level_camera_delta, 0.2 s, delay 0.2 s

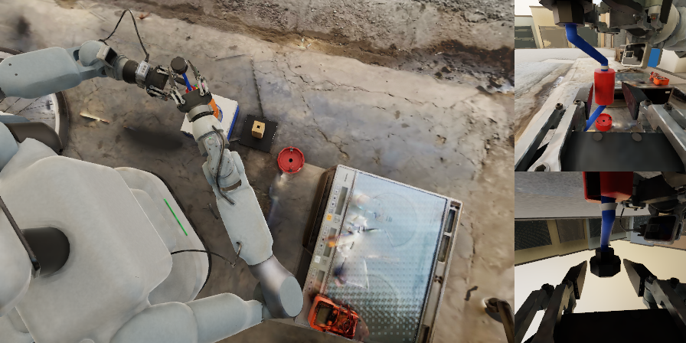R -206 705 351, -41 0 91, -91 0 -41, 54. L -204 794 315, 93 -1 -36, -36 0 -93, 41. Camera 1253, 0 99 11, 100 0 0

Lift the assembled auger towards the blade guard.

R516517447493500497501 L458469534500475519501
